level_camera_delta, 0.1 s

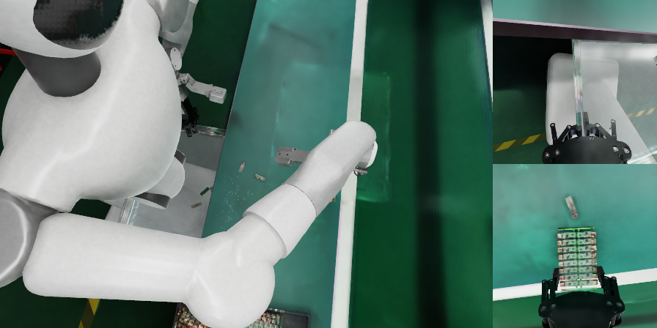R 212 792 230, 6 100 -1, 28 -1 96, 64. L -168 907 462, 23 91 -35, -17 -31 -93, 3. Camera 842, 0 94 35, 100 0 0

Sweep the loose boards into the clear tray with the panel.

R476504504499499500459 L500500500500500500497
